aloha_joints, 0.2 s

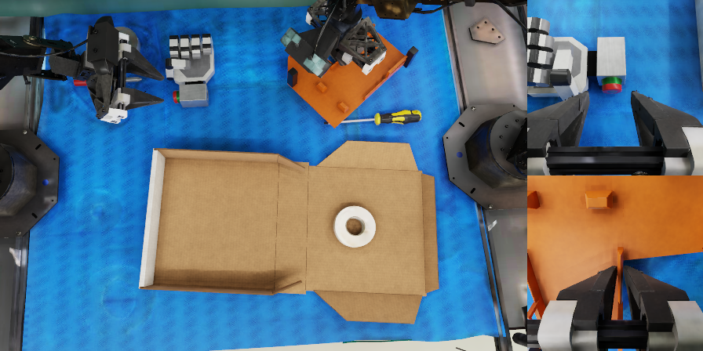R joints -35 13 22 0 59 -75, 205 -179 43, -4 -6 -100, 77 64 -7, 5. L joints 50 -4 60 -94 37 133, 156 174 60, -1 -77 -64, -100 2 0, 36. Camera -170 -7 771, 20 -1 -98, -6 -100 0
[0.869, -0.071, 1.047, -1.644, 0.641, 2.322, 0.57, -0.612, 0.223, 0.390, 0.006, 1.030, -1.314, 0.08]

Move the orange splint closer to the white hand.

[0.869, -0.071, 1.047, -1.644, 0.641, 2.322, 0.57, -0.542, 0.268, 0.304, 0.003, 1.056, -1.424, 0.00]
